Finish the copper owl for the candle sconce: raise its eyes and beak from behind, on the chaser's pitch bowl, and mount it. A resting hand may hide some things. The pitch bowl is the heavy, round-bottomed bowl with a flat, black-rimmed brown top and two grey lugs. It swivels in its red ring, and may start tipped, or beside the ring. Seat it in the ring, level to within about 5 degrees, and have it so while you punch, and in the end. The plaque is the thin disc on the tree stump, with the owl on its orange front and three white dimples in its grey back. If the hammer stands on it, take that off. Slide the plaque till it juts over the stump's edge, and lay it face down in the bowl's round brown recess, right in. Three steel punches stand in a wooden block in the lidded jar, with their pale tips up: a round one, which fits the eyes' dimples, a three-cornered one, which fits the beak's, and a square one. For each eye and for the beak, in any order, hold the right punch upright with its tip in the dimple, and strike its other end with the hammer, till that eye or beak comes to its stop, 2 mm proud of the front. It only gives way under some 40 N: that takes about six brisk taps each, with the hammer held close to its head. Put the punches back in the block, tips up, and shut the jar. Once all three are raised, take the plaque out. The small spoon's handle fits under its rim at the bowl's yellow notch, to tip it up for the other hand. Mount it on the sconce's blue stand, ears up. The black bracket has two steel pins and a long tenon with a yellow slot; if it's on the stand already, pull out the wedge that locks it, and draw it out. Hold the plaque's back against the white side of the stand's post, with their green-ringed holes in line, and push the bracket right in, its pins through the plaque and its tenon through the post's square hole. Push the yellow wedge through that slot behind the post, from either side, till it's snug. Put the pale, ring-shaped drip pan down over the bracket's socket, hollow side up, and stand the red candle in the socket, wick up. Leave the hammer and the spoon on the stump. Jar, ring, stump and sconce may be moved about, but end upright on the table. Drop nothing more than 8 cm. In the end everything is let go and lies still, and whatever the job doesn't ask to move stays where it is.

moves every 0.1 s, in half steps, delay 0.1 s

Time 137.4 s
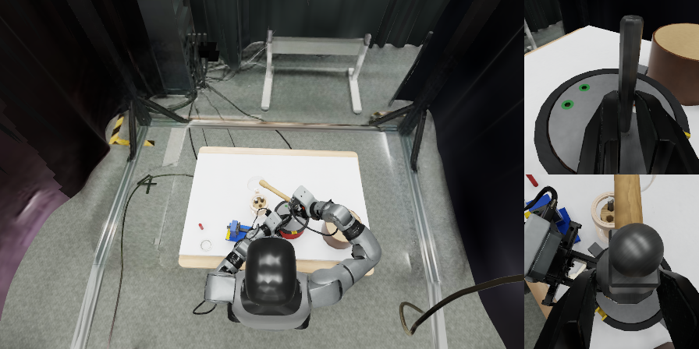C560 R527743359444571542561501579040e578715310 L527767358581521555556502417012e462753296

L497504488
L503504492
L510504497
L508506505
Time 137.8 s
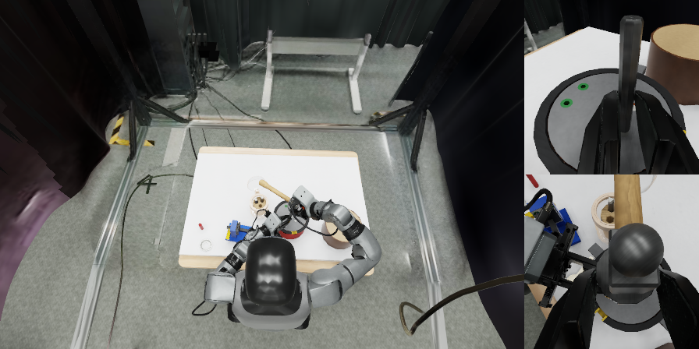C560 R527743359444571542561501579040e578715310 L527767357581520555556502417012e462754295

L505506510
L497506508
L491506507
L488506503
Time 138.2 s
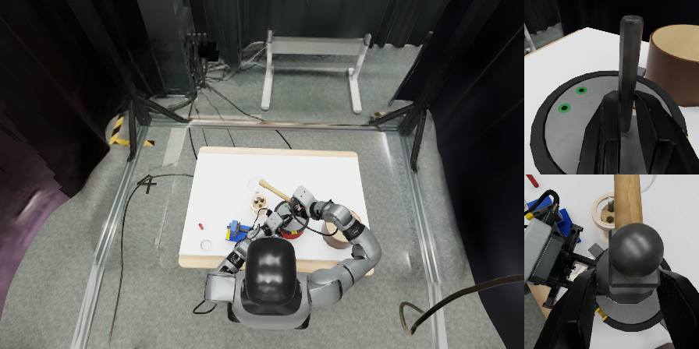C560 R527743359444571542561501579040e578715310 L528767358582520554555502416012e463753296

L488506501
L492504497
L495504492
L502504494
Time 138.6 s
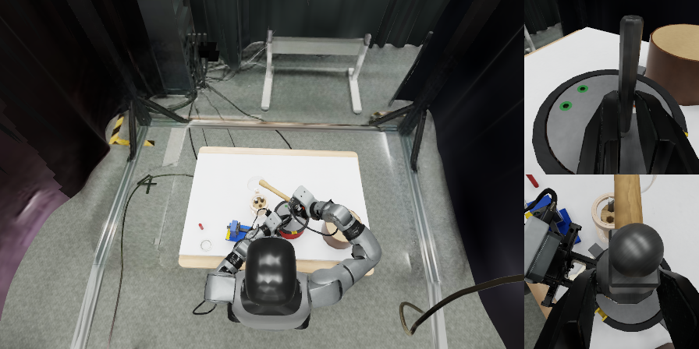C560 R527743359444571542561501579040e578715310 L527767358582520554555502416012e462753296

L504504498
L506506500
L506506502
L502506504
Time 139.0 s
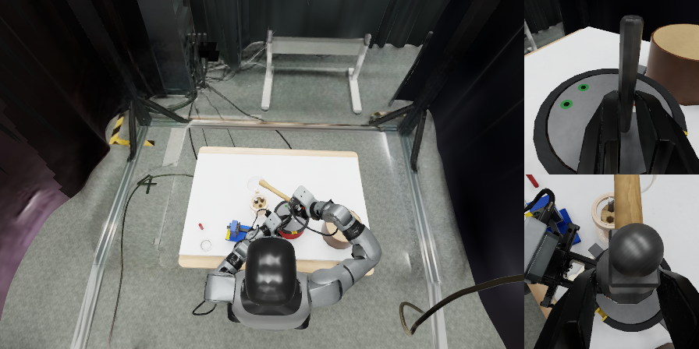C560 R527743359444571542561501579040e578715310 L527767358581520555556502417012e462754295

L500506504
L496506502
L494504500
L496504500
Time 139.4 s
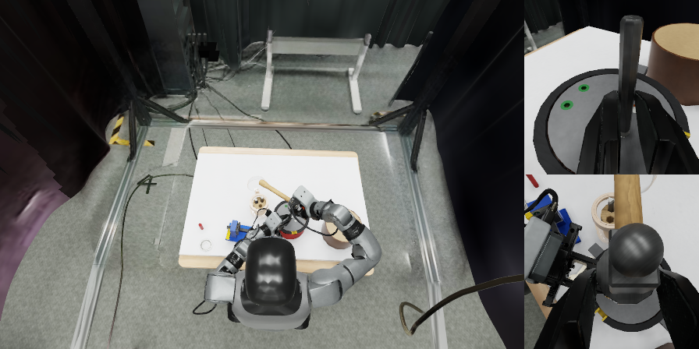C560 R527743359444571542561501579040e578715310 L527767358581521555555502417012e462753296

L498504498
L498504498
L498504498
L498504498
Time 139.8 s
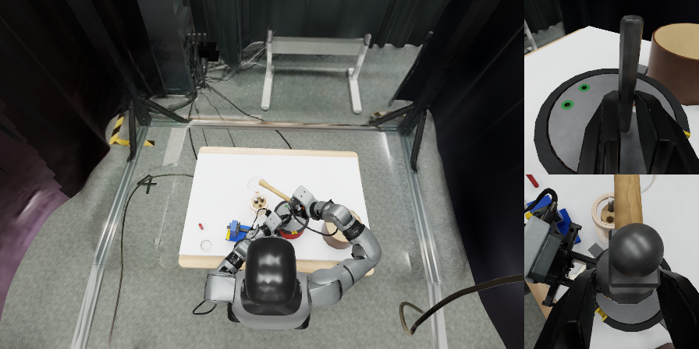C560 R527743359444571542561501579040e578715310 L527767358581521555556502417012e462753296

L498504498
L498504498
L500504498
hold
L500504498
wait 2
L500506500
L500506500
L500508500
L502508502
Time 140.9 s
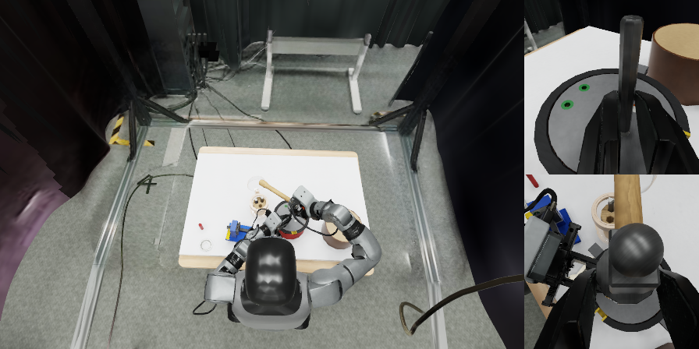C560 R527743359444571542561501579040e578715310 L527767358581520555556502417012e462753296

L502508502
L500508502
L500508500
L500508500
